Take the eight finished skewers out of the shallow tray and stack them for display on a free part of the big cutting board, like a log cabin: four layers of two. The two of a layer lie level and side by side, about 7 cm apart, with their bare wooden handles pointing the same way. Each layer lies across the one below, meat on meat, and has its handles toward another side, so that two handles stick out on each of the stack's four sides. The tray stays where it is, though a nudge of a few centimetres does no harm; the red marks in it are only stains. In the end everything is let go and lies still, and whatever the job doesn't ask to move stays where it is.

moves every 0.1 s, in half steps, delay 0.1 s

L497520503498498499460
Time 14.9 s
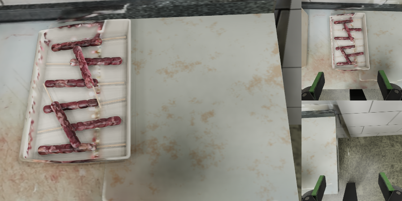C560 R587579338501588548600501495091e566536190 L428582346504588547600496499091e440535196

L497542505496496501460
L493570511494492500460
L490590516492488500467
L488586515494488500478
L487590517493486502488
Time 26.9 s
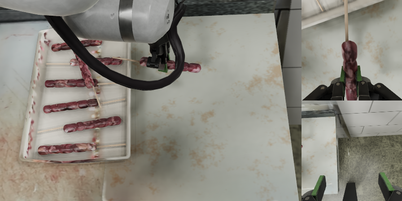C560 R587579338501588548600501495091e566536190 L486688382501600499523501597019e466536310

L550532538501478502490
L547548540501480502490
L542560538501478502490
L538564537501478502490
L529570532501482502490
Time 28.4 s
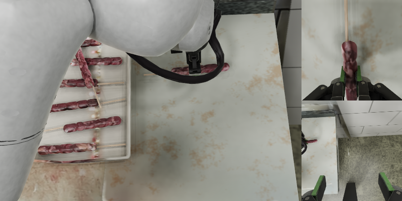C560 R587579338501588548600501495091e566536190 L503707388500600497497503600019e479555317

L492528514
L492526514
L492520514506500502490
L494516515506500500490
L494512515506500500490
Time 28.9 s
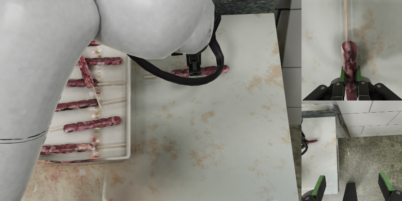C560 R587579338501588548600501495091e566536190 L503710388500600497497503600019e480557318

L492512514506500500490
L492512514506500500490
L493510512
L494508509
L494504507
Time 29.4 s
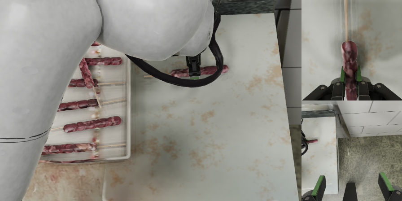C560 R587579338501588548600501495091e566536190 L503711390500600499497501600019e480558319

L497500505
L497498503
hold
hold
hold
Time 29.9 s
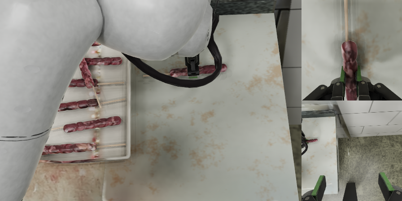C560 R587579338501588548600501495091e566536190 L502711391500600500496500600019e480558319

hold
L501498496
L501498496
L501498496
hold
L505504497
L507510496
L507512498
L507516498
L506518500
L505516503
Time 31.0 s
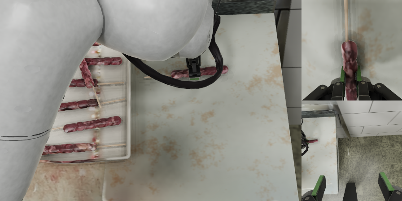C560 R587579338501588548600501495091e566536190 L503712389500600499497501600019e480559319

L505512505
L504508507
L502506507
L503506505
L501506504
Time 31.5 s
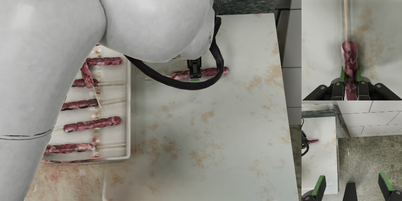C560 R587579338501588548600501495091e566536190 L503713390500600499497501600019e480560319

L501504502
hold
hold
hold
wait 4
L501502498500498500526
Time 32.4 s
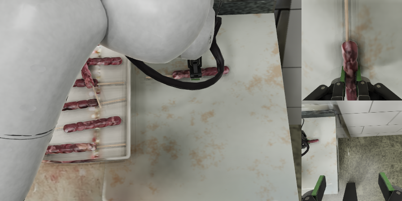C560 R587579338501588548600501495091e566536190 L503713390500600499497501600018e481560320

L501502498500498500526
L501502498499498502526
L501500498499500502516
L500500500500500500506
L500500500
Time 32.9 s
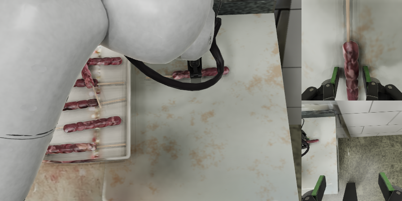C560 R587579338501588548600501495090e566536190 L503714390500600499497501600044e481560319

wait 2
L500480500
L500460500
L493426496
L486392492
L451378468498498501500
L415376440495496503500
L421404433493498502500
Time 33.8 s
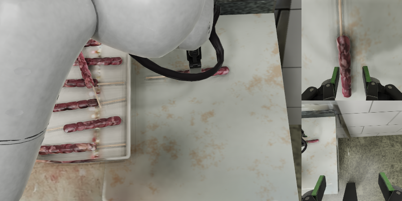C560 R587579338501588548600501495090e566536190 L502705393501600502495498600044e479554317

L415430423493498502500
L415450423494500500500
L409462424
L427468441
L426470443499500498500
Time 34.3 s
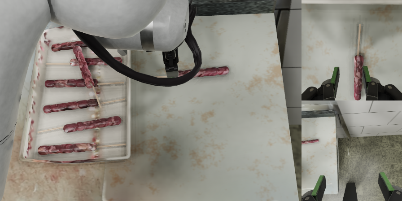C560 R587579338501588548600501495090e566536190 L488697384499600500493500600044e473543313

L426470443
L418472437499500498500
L438472446
L436470446499500496500
L436470446
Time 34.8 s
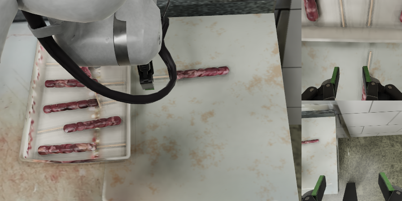C560 R587579338501588548600501495090e566536190 L474697377498600500491500600044e468539312

L425472439499500496500
L441472449
L439472449
L438472446499500496500
L429474440
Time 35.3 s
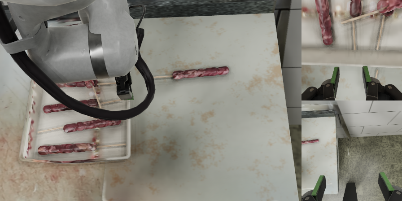C560 R587579338501588548600501495090e566536190 L461696370498600499489500599044e462535312

L445476450
L443476450501500496500
L443478450
L445480450
L445482452
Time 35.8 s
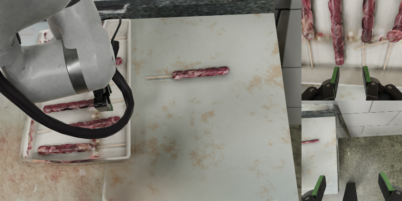C560 R587579338501588548600501495090e566536190 L449697363498600499487500599044e455533312

L453484458499502496500
L462484463
L478482473
L485484477
L491488479503502497500
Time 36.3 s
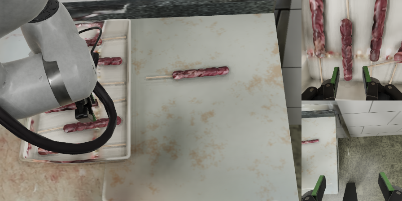C560 R587579338501588548600501495090e566536190 L439698358498600498486501599044e449533313

L491490479
L491492479
L492498483
L497502487
L501508490
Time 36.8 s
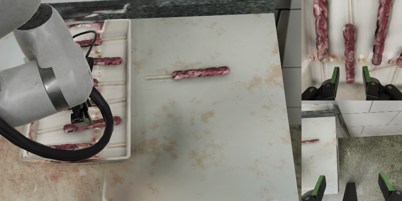C560 R587579338501588548600501495090e566536190 L437699356499600500486500599044e446533314

L503506490
L502504492
L502500494
L501496496
L501494498
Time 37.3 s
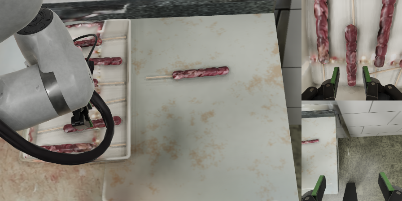C560 R587579338501588548600501495090e566536190 L437700356499600499486500599044e445534315

L501494498
L501494498
L501494498
L501494498
L502494499
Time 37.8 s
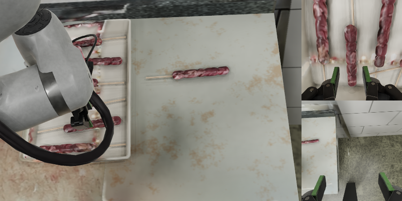C560 R587579338501588548600501495090e566536190 L437700356499600500487500599044e444534315

L502494499
L502494499
L501494498
L501494498
L501496496
L499498496
hold
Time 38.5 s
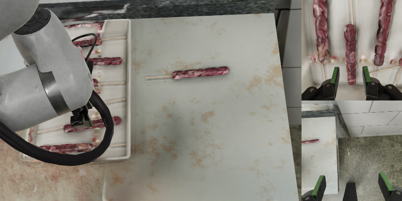C560 R587579338501588548600501495090e566536190 L438700356500600500487500599044e444534315

hold
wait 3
L499516502
L499532504
L499544504
L497554505
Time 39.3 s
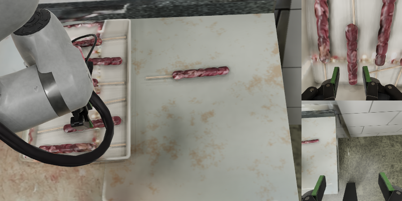C560 R587579338501588548600501495090e566536190 L438700355500600500487500599044e444534315

L495558509
L496556514
L498552514
L500548515
L500542515
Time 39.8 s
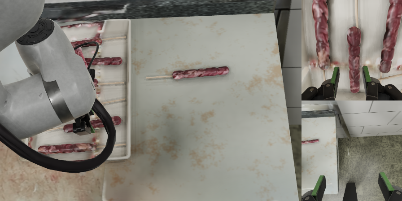C560 R587579338501588548600501495090e566536190 L437706354500600499487501599044e443538319

L500540515
L499540512
L499538512
L499532512
L499528512
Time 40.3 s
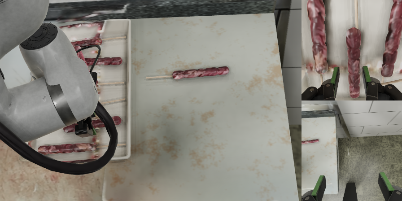C560 R587579338501588548600501495090e566536190 L437709354500600499487501599044e442541321

L499524512
L499522510
L499522510
L500520508
L500516506
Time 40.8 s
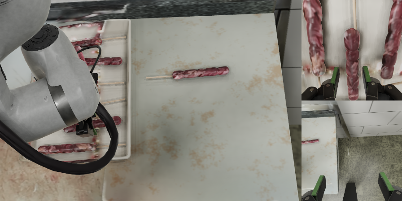C560 R587579338501588548600501495090e566536190 L437710355500600500487500599044e442543323

L499510504
hold
hold
L500494500
L501494498
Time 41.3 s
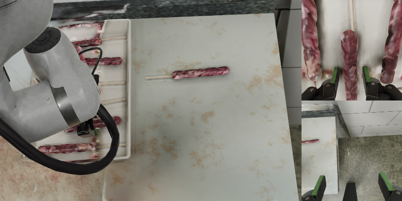C560 R587579338501588548600501495090e566536190 L437713356500600500487500599044e441545324

L501494498
L501494498
L501494498
L501494498
L501494498
L501494498
L501494498498500499460
L501494498498500499460
L501494496498500499460
L502496494498500499470
L502496494498500499479
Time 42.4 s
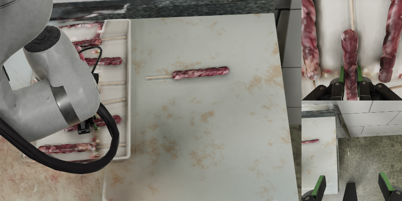C560 R587579338501588548600501495090e566536190 L437712357500600500487500599021e441545324

L502496494498500499480
L501478496498500499480
L501460496
L501426498
L500398500
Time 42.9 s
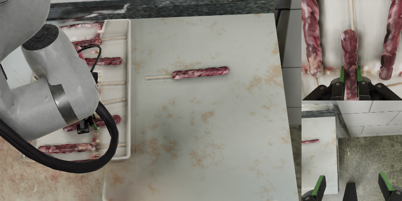C560 R587579338501588548600501495090e566536190 L437710356500600499487501599020e442542321

L529382506
L561376510500502500490
L590404514
L604436515
L601464517501498502490
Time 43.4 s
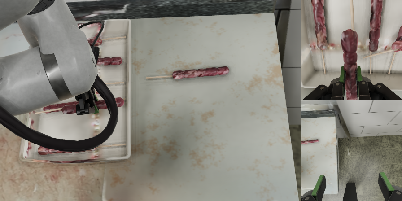C560 R587579338501588548600501495090e566536190 L445691359501600499490501599020e450528308

L563486513
L557498517501498504490
L561502527
L576502535499500502490
L563504535
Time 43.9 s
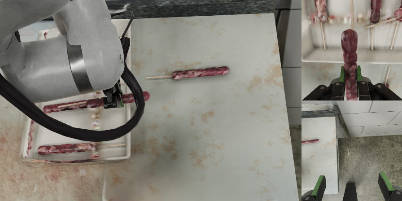C560 R587579338501588548600501495090e566536190 L460687359501600499491501600020e458526302

L566508538
L570512539
L580514542500500506490
L562518537500500506490
L566522540500500506490
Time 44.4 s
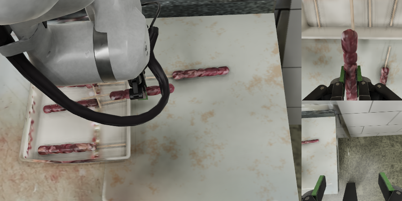C560 R587579338501588548600501495090e566536190 L475686362502600499493501600020e463526300

L570524541500498506490
L579524546502498507490
L561524541502498507490
L566532540503500505490
L568542541
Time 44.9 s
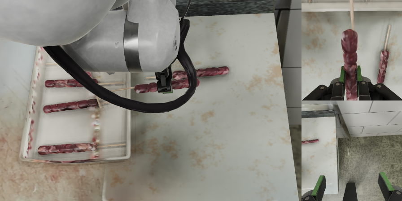C560 R587579338501588548600501495090e566536190 L488686365502600499495501600020e469529300

L579548544
L564544538
L565560536500500506490
L559572534
L555576535
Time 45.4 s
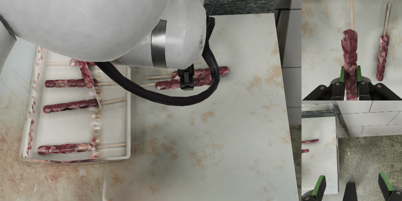C560 R587579338501588548600501495090e566536190 L500690369502600499496501600020e476534302

L545582533
L534582528
L526578526503498505490
L519562524
L515554523
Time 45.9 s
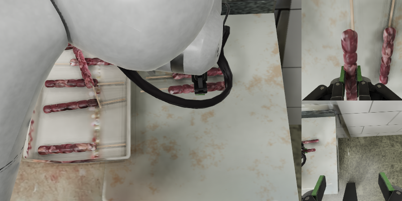C560 R587579338501588548600501495090e566536190 L506699370500600497497503600020e481542307

L513550522
L511548522
L511548522506496500490
L509542521506496500490
L509542521506496500490
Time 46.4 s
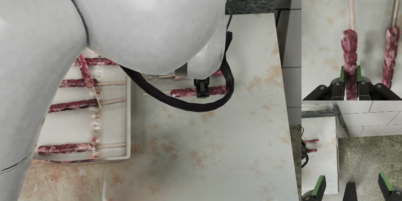C560 R587579338501588548600501495090e566536190 L507704370499600497498503600020e483547309

L506542522506496500490
L506544522506496500490
L506540522504496499490
L507536520504496499490
L507532520504496499490
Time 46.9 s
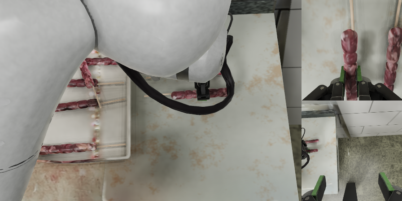C560 R587579338501588548600501495090e566536190 L507707371499600497498503600020e484549310

L505528520506496500490
L506526518506496500490
L506526518506496500490
L504524516504496499490
L503520511
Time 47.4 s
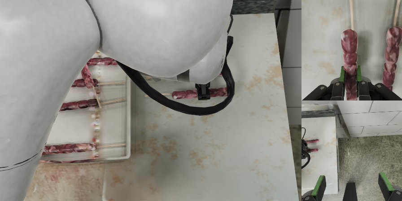C560 R587579338501588548600501495090e566536190 L507708372499600498498502600020e484550311

L502512509
L501502504
L502496501
L501494498
L501494496
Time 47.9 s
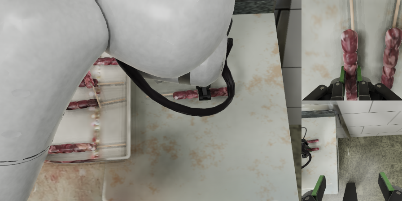C560 R587579338501588548600501495090e566536190 L508711373499600499497500600020e485553312

L499494496
L499494496
L499494496
L499494496
L499494496
L499494496
L497500495
L497506495
L496512493
L496516493
L495516495
L494514498
L496514501
L496512501
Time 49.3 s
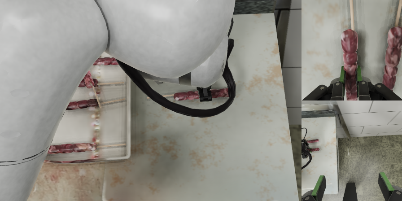C560 R587579338501588548600501495090e566536190 L508711373500600499497501600020e485553312

L496512501
L498510501
L499506502
hold
L503500503
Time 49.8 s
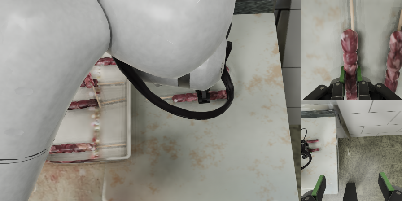C560 R587579338501588548600501495090e566536190 L507713372499600499496501600020e485554313

L503498503
L503498503
L503498503
hold
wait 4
L498500499500500500524
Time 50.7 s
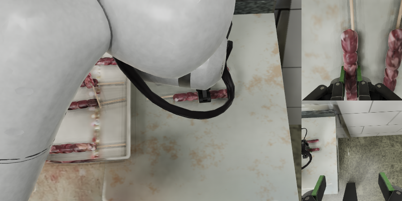C560 R587579338501588548600501495090e566536190 L508713373500600500496500600020e485554313

L498500499500500500524
L499500498500500500524
L499500498500500500515
L498478499500500500505
L499458498
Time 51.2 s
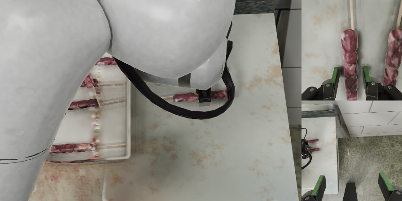C560 R587579338501588548600501495090e566536190 L508713373500600500497500600044e485553312

L489424495
L475392487
L444394469
L422404452
L407422438495500503500
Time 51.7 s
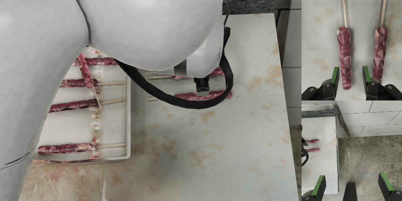C560 R587579338501588548600501495090e566536190 L506702375501600502496498600044e482547310

L424444442495500503500
L422460444
L418470449
L408476450
L424478459
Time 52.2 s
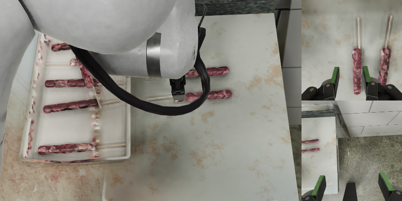C560 R587579338501588548600501495090e566536190 L492696368500600499496501600044e475537306

L425478457
L425480455
L418480451
L434482460
L430480459
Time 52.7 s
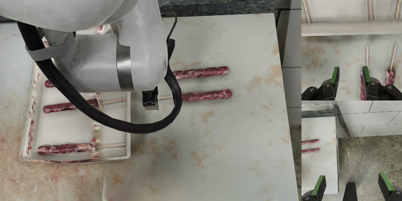C560 R587579338501588548600501495090e566536190 L476695362499600499496501600044e468534307

L428480458
L421480456
L436480462
L434480462
L430480461
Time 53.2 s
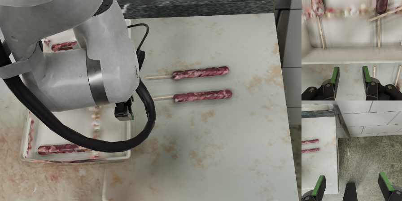C560 R587579338501588548600501495090e566536190 L462695357499600499496501600044e460531308

L421482456
L438482463
L433482463
L431482463
L424484459
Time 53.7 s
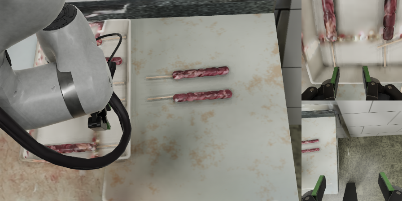C560 R587579338501588548600501495090e566536190 L449695351500600499496501600044e451529309

L437484465
L435488464
L433490463
L433492463
L435498466
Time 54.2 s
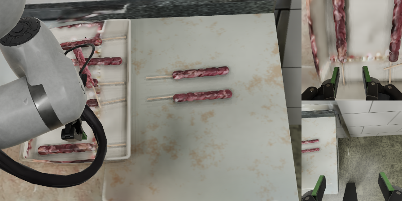C560 R587579338501588548600501495090e566536190 L435696345500600499495501600044e441529309

L444504470
L457506476
L476506483
L485514486
L492518490
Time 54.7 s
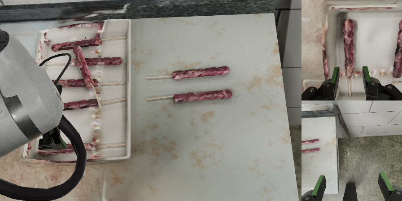C560 R587579338501588548600501495090e566536190 L425696341500600499495501600044e432529310

L494522490
L492522490
L495518495
L499518498
L501520502
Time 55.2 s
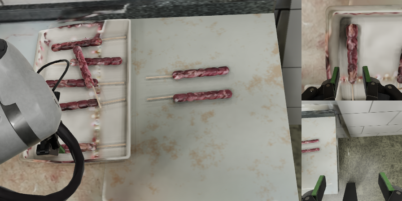C560 R587579338501588548600501495090e566536190 L423699339500600499495501600044e430531312

L503522505
L503520505
L503516505
L501512504
L502508507
